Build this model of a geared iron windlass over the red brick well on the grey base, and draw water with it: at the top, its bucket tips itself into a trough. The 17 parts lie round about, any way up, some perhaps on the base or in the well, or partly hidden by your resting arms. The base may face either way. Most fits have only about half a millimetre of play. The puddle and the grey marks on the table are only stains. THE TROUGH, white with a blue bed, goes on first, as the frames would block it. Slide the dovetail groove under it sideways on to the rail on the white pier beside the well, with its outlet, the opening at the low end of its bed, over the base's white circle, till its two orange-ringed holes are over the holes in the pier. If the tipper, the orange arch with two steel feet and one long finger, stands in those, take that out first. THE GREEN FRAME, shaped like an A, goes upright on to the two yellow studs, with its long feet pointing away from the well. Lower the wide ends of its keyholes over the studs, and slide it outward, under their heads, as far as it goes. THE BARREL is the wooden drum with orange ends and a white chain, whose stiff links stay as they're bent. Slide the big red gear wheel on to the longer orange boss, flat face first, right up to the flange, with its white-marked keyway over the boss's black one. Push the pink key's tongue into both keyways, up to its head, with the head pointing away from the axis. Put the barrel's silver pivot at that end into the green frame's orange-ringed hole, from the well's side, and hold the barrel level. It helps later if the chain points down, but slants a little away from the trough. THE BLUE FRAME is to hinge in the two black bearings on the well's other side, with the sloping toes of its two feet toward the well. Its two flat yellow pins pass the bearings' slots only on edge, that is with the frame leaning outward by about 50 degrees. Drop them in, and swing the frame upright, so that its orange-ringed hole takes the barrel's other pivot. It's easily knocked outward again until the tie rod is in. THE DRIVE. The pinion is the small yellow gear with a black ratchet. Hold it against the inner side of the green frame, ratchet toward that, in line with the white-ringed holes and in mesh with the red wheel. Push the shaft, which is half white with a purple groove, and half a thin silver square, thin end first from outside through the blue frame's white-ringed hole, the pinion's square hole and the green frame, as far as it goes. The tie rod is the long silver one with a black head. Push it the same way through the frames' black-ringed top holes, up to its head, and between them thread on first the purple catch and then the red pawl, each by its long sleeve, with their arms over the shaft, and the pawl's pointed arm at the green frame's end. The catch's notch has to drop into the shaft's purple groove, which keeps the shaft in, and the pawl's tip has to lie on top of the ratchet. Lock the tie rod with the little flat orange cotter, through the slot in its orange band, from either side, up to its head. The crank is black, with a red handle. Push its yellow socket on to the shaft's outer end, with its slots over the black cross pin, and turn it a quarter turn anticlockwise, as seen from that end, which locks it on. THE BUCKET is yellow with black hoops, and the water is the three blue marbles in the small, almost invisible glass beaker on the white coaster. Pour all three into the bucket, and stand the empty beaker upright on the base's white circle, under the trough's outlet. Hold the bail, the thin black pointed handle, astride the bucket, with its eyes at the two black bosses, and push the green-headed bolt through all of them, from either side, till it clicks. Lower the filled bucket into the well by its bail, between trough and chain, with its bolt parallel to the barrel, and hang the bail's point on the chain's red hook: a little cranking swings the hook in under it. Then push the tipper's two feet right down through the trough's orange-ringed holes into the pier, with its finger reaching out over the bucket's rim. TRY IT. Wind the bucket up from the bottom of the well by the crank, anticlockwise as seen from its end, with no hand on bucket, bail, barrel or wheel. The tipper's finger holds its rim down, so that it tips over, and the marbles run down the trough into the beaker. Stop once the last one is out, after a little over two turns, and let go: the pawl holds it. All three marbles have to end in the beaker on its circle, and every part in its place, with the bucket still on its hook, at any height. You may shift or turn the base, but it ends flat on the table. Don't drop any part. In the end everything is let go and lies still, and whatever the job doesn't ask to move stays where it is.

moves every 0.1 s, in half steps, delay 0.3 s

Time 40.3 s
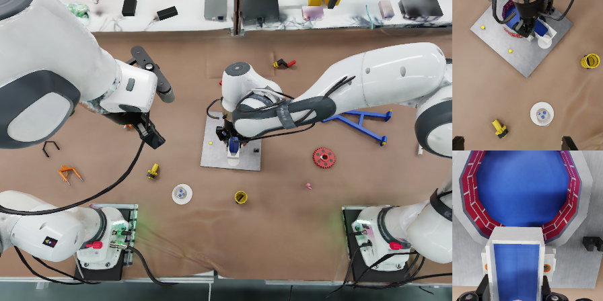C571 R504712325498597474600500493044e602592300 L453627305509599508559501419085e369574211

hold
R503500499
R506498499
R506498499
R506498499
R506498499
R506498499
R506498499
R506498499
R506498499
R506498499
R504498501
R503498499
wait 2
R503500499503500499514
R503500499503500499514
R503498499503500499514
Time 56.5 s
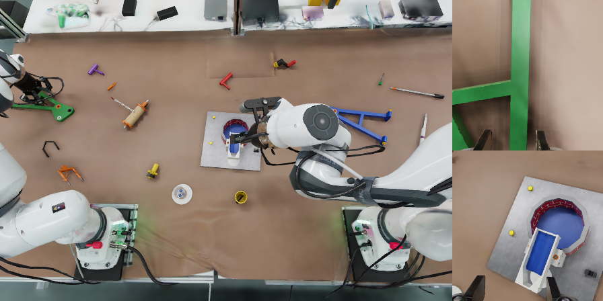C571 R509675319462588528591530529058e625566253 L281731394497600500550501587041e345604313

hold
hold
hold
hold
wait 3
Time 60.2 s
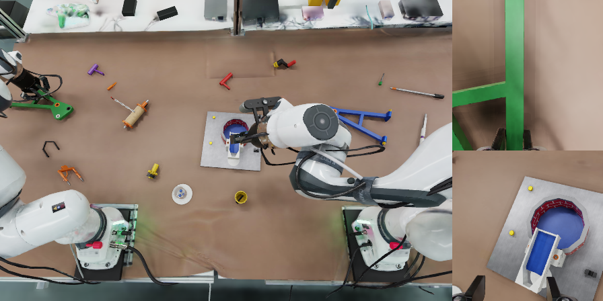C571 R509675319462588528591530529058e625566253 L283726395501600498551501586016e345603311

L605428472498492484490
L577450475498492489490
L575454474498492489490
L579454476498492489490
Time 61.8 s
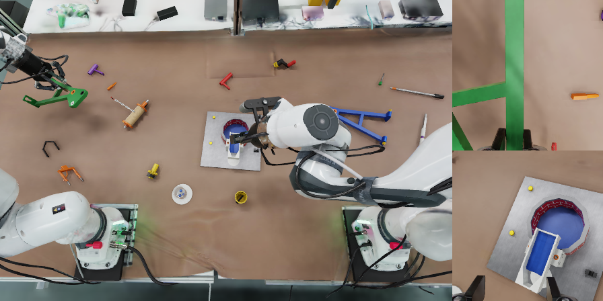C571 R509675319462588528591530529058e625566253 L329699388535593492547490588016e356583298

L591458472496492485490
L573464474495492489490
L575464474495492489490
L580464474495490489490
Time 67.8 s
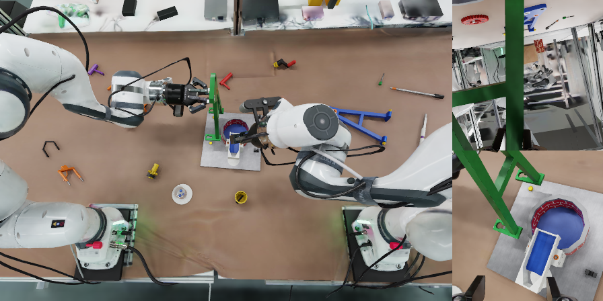C571 R509675319462588528591530529058e625566253 L489674359600498491509481598016e385582300

L509530494
L510530492
L508528491
L508532491
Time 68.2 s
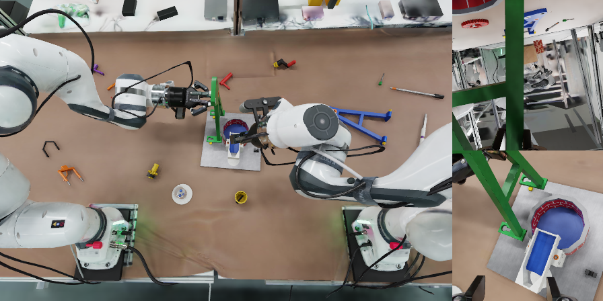C571 R509675319462588528591530529058e625566253 L490678359600498491508482598016e385584303

L507532490498502506490
L507528490498502506490
L507524490498502506490
L507520490498502506490
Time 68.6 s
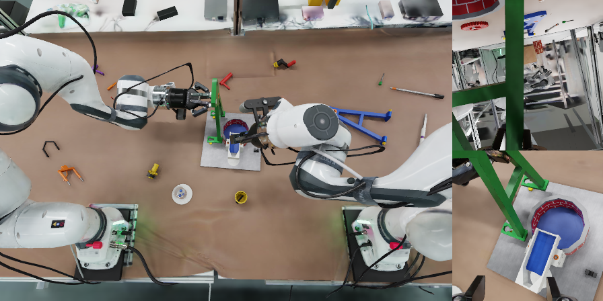C571 R509675319462588528591530529058e625566253 L490680359600498491508482598016e385586305

L507516490498502506490
L505514489500502507490
L506514487500502507490
L506514487500502507490
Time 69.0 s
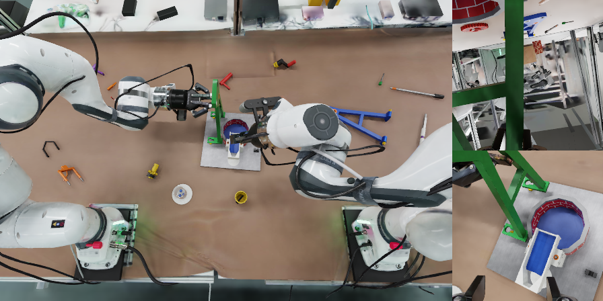C571 R509675319462588528591530529058e625566253 L490681359600497492508482598016e385587306

L506514487500502507490
L505514489500502507490
L505514489500502507490
L505512489498502506490
L504510491
L503510492
L503510492
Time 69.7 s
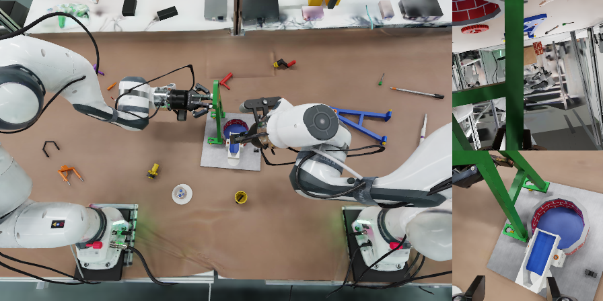C571 R509675319462588528591530529058e625566253 L490682359600498491508482598016e385587306

L503510492
L503510492
L503510492
L501508491
L500504493
L498500496
L497500498
L497498498
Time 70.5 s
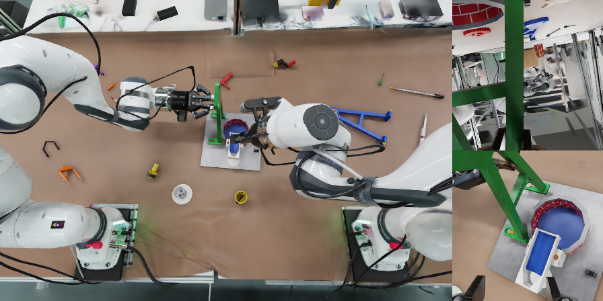C571 R509675319462588528591530529058e625566253 L491683358600499491509482598016e386587306

L497498498
L497498498
L497498498
L497498498
L498498496
L498498496
L498498496
L498500496
L499504494500500500490
L499506494501500498490
L499510494
L499510494
L499508494
L499508494
L501506496
L501506496
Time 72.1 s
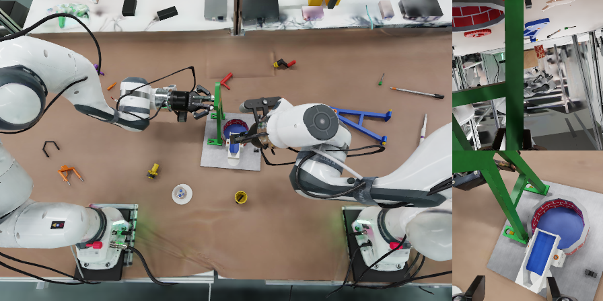C571 R509675319462588528591530529058e625566253 L491684358600500491509482598016e386587306

L501506496
L501506496
L501506496
L501504496
L499502497
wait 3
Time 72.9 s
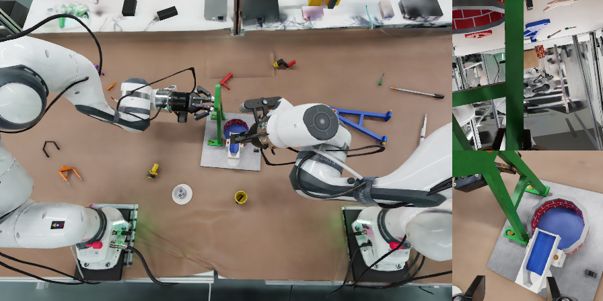C571 R509675319462588528591530529058e625566253 L491685358600500491509482598016e386587306

hold
hold
hold
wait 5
L499500502
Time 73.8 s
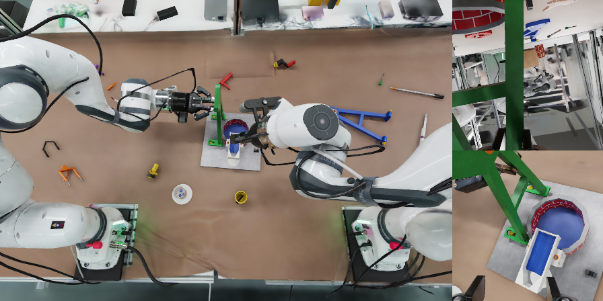C571 R509675319462588528591530529058e625566253 L491685357600499491509481598016e386588307

hold
L501500503
hold
hold
hold
hold
hold
L502502504
L502502504
L501502506
L501502506
L501502506
L502502504
L502502504
L502502504
L502502504
L502502504
L502502504
L502502504
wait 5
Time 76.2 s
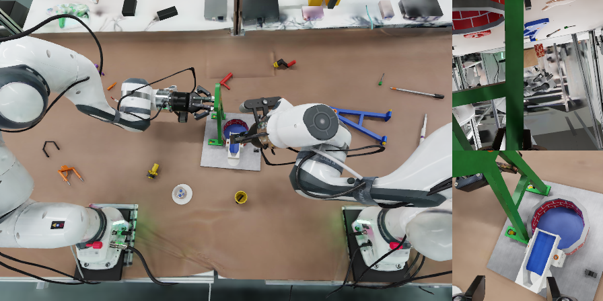C571 R509675319462588528591530529058e625566253 L491685358600499491509482598016e386588307

L500502500
L500504500
L500506500
L500508500
L500510500
L500510500
L500510500
L500510500
L500510500
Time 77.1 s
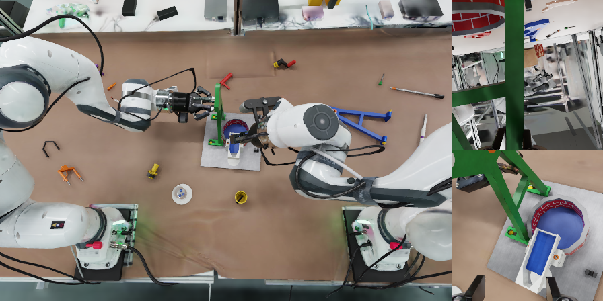C571 R509675319462588528591530529058e625566253 L491686358600499491509482598016e386589308

L501508498
L501508498
L499506497
L499506497
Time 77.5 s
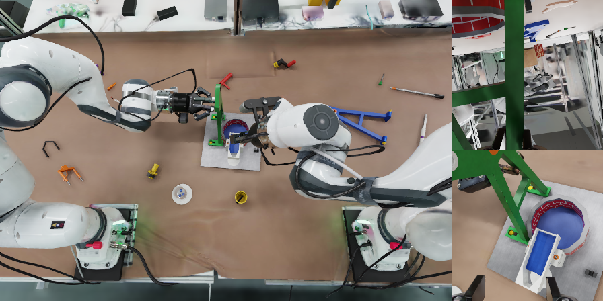C571 R509675319462588528591530529058e625566253 L491687358600499491508482598016e386589308

L499506497
L499506497
L499506497
L499506497
L499504497
L501504498
L501504498
L501504498
L501504498
L501504498
L501504498
L499504497
L498504499
hold
L498506499
L498508499
L498510496
L498512496
L496514495
L496516495
L496516495
L496516495
L495516497
L495516497
L495510497
L497502498
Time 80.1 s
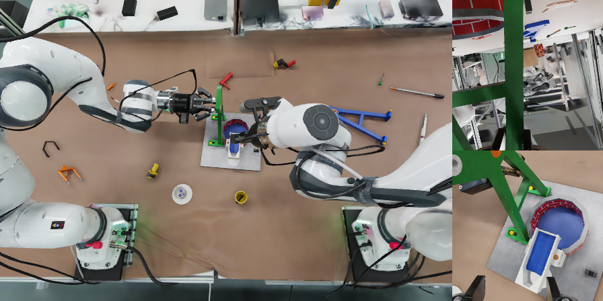C571 R509675319462588528591530529058e625566253 L492687358600499491509481598016e386590309

L497502498
L497502498
L497502498
L497502498
L497502498
L497502498
L497502498
L497502498
L497502498
L497502498499502502514
L497502498499502502514
L497502498499502502514
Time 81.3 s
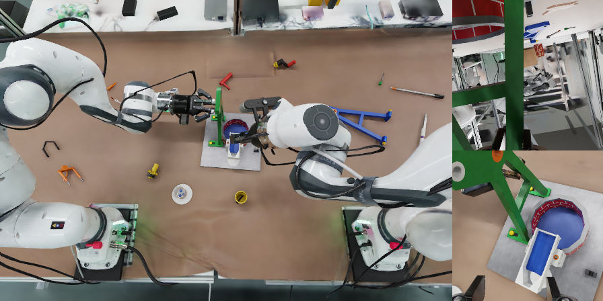C571 R509675319462588528591530529058e625566253 L491689358600498491508481598016e386591310

L497500498500502500507
L501498496
L501496496
L501496496
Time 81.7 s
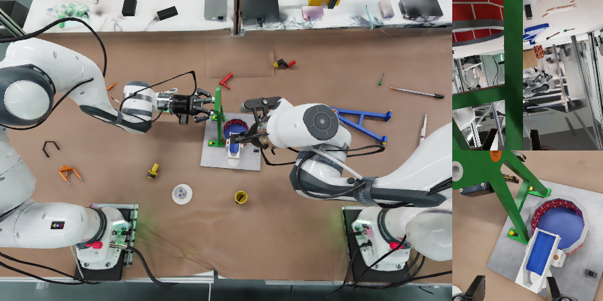C571 R509675319462588528591530529058e625566253 L491689358600499491508481598030e386591310

L501496496
L501496496
L501496496
L501496498
L501496498
L501496498
L500496500
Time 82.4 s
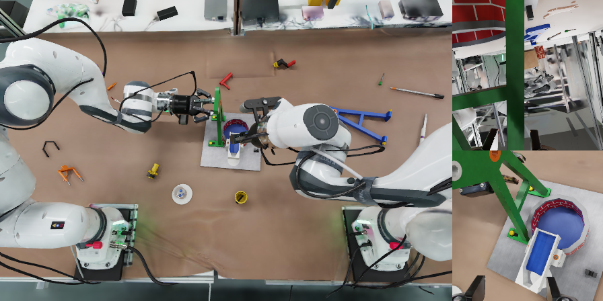C571 R509675319462588528591530529058e625566253 L491690358600499491509481598030e386591310

L500496500
L500496500
L500496500
L500496500
L502496501
L502496501
L502496501
L502496501
L502496501
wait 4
L481500504
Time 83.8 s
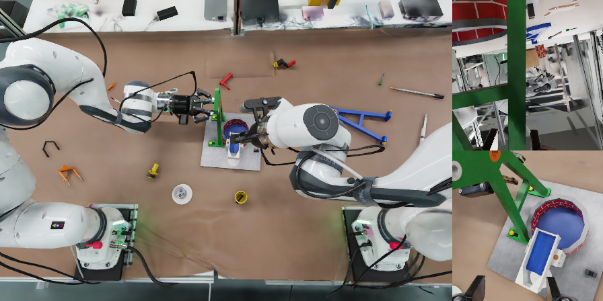C571 R509675319462588528591530529058e625566253 L491689357600499490509481598030e386591310

L461500505
L440500508
L428500507
L429492505498498506500
L435482500498498511500
L453474498498496525500
L467468495500496539500
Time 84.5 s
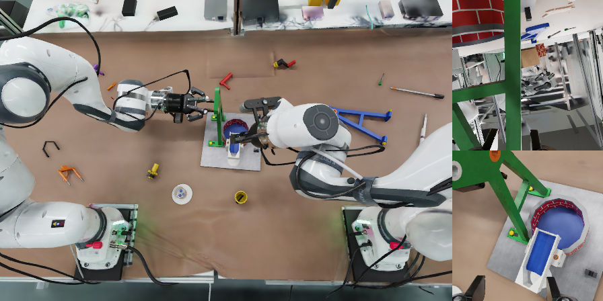C571 R509675319462588528591530529058e625566253 L484689359599498490510481598030e383590310

L477474494502494552500
L481480492502494559500
L488488489502494562500
L489496488500494560500
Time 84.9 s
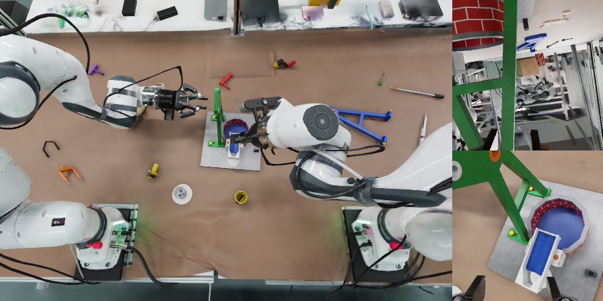C571 R509675319462588528591530529058e625566253 L477688362599507491510484598030e381586306

L489504491500492560522
L489508495502492559522
L488512497501492556521
L489512498501492556509
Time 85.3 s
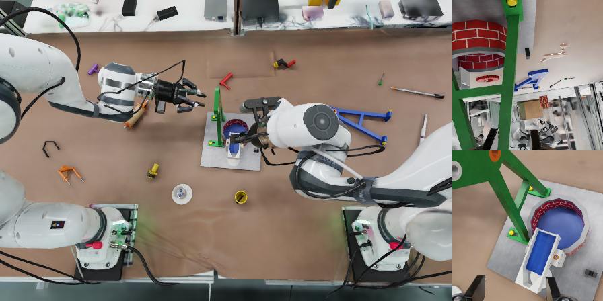C571 R509675319462588528591530529058e625566253 L476687364593535492513488598030e385577293

L492514502501492556500
L494514508502492554500
L498514511503492553500
L501516513504490551500
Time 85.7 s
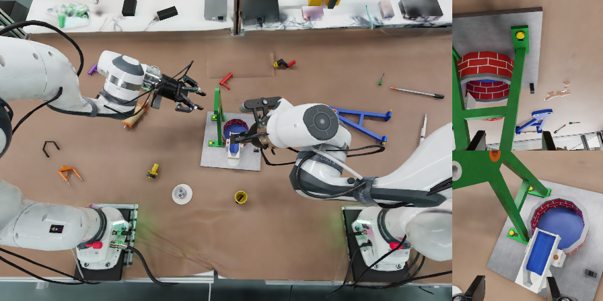C571 R509675319462588528591530529058e625566253 L475690364582557493513493599052e388573286

L501518513505490547500
L503518514503492543500
L502520516503494536500
L502522518503494531500
